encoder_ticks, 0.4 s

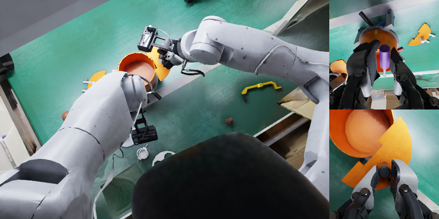R joints -3 -45 8 -97 -9 4 60, 503 -97 247, 35 40 -85, 75 -66 0, 17. L joints -64 -98 61 -104 78 -17 28, 384 41 265, 13 -6 -99, 13 99 -5, 13. Camera 192 19 1037, 18 -7 -98, -37 -93 0
2017,1533,2134,941,1946,2098,2726,17,1324,929,2745,864,2939,1857,2366,13

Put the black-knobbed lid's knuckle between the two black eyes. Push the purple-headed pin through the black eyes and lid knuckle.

2029,1433,2124,988,1936,2201,2752,2,1321,933,2680,911,2893,1761,2373,0
